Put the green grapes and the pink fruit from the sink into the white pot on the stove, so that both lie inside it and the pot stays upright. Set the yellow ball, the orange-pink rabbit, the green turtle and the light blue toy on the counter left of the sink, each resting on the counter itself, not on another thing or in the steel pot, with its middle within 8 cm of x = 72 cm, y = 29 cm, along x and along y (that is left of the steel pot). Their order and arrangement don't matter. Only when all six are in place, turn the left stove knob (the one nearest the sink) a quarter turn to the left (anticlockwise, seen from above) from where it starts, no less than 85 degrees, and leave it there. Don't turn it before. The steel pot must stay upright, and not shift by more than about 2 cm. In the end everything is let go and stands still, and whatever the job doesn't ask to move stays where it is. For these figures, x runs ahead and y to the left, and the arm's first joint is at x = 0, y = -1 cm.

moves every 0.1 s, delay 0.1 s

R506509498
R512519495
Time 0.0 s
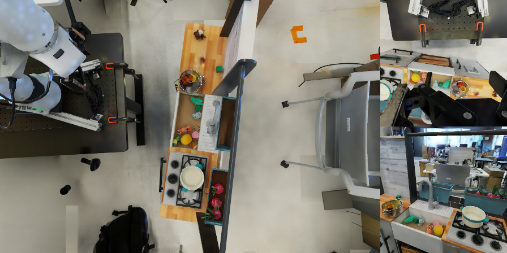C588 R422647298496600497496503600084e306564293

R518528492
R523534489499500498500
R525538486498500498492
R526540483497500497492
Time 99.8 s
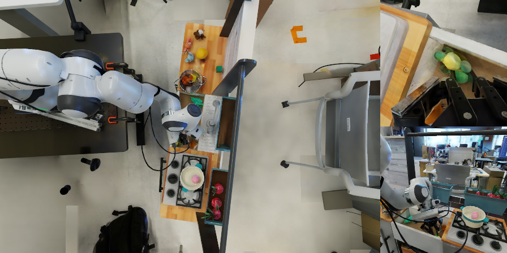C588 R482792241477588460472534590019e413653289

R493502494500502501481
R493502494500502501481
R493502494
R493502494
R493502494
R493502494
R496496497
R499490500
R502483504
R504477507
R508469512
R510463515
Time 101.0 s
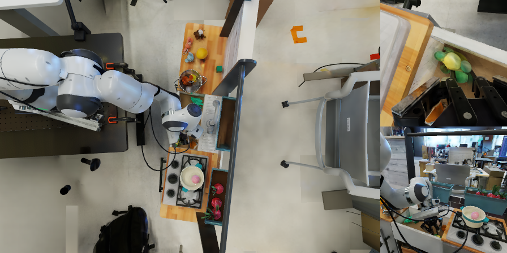C588 R483790241477589460472534590019e413652290

R511459522500500501490
R511458528500498501490
R510458535501495501490
R508459540501492501490
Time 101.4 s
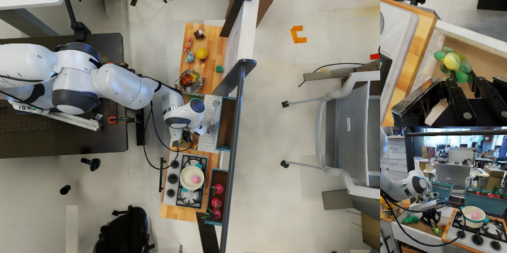C588 R488781245479589459472534590019e414645292

R507459544502488500490
R507460547502484499490
R508459549502482498490
R508459551502481498490
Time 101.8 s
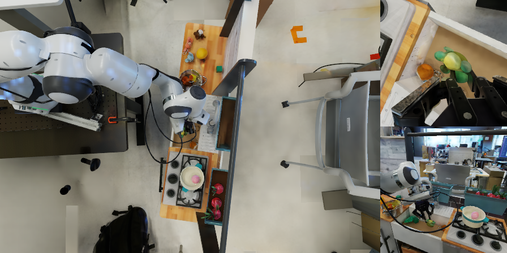C588 R492772257484590459462533586019e414635299

R508457553503480498490
R509456555503479497490
R509459552503479497490
R508461549503480497490
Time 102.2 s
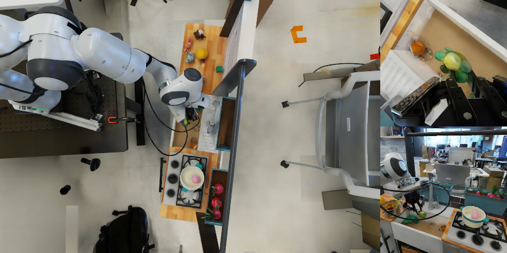C588 R495762272495591459447533578019e412624305

R507466544502482498490
R508469543502483498490
R510471543502482497490
R511473544502482497490
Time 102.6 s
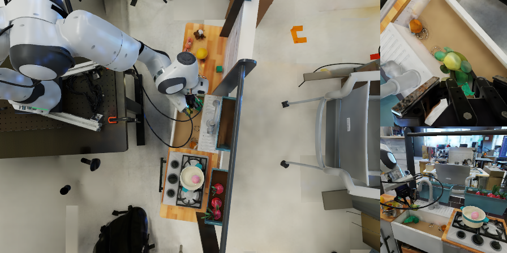C588 R498755285504592461435533569019e409616310

R512475546502482497490
R512476547502481497490
R513478546502482496490
R514480547502481496490
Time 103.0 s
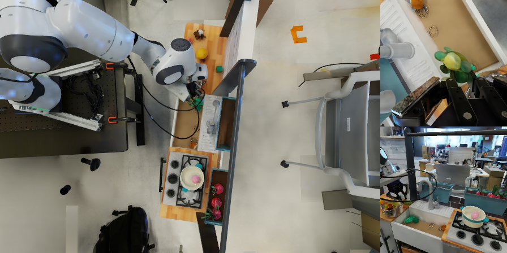C588 R501750298514593464425533558019e406612313

R514481547502481496490
R514483545502482497490
R515484546502482496490
R516485547502481496490
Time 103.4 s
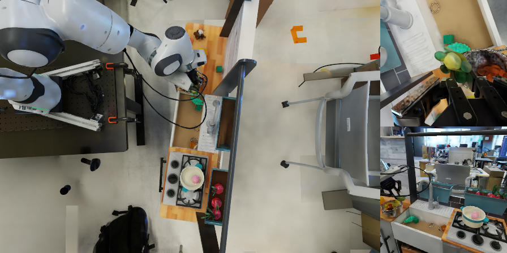C588 R504747312522593470417534545019e405610315

R516486546502482496490
R517487547502482496490
R519487548501481496490
R521487547501482495490
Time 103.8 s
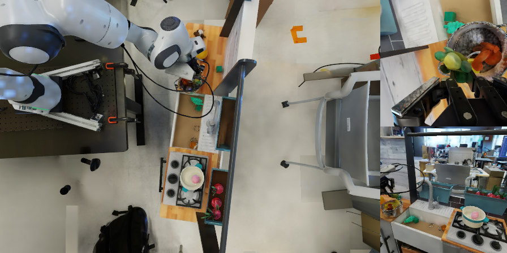C588 R506746325529593477412535531019e404610317

R522490549501482495490
R523494550501482495490
R525498551502482495490
R526503551502482495490
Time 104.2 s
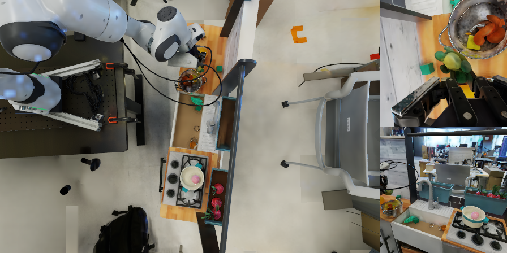C588 R509744339535592485409537516019e404611319

R527506551502482495490
R528508551502483495490
R525506539501487495490
R526508538501488495490
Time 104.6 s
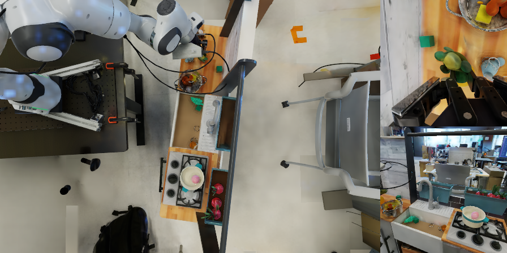C588 R512746353539592493408539502019e405616321

R527510540502487495490
R527512546502486495490
R525509537502489495490
R525514535502490495490
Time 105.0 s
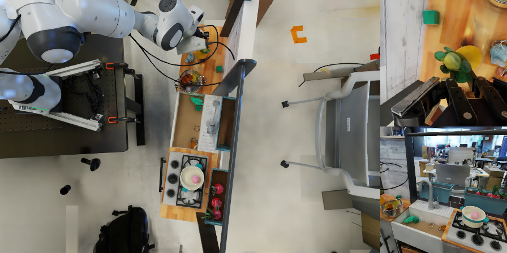C588 R515749364541591499409541491019e407623322

R526519535502490495490
R526522537502489495490
R523518529502492495490
R521521519501495496490
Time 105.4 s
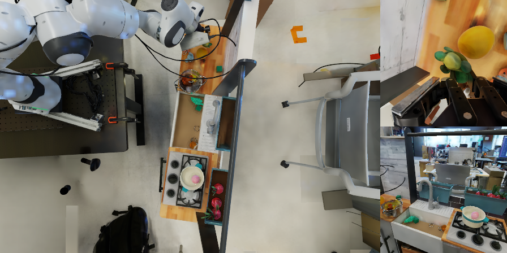C588 R517755374543590504411543483019e408632324

R520521510501497496490
R518520507501498497490
R517518507501498497490
R516513506501499497490
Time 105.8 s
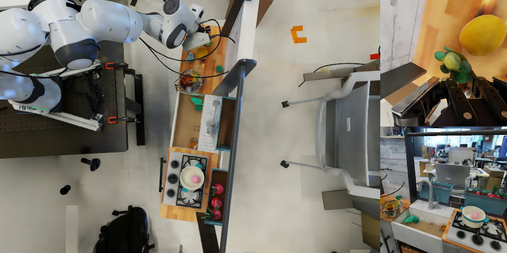C588 R518762377543590506412544480019e409641324

R515510504
R514507503
R513506503
R512506503
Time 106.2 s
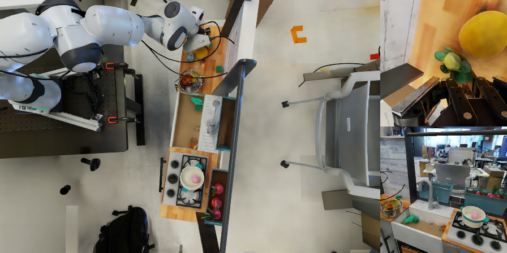C588 R519766377544589507413545480019e408648324

R511506503
R511506502
R510503502500500499525
R510500502500500499525
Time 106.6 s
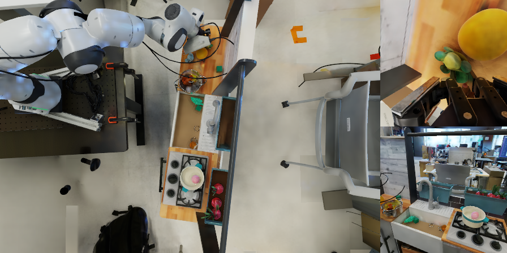C588 R520769377545589507413545480019e408651324

R510497502500500499525
R510496501500501499517
R509496500500501499508
R508497500
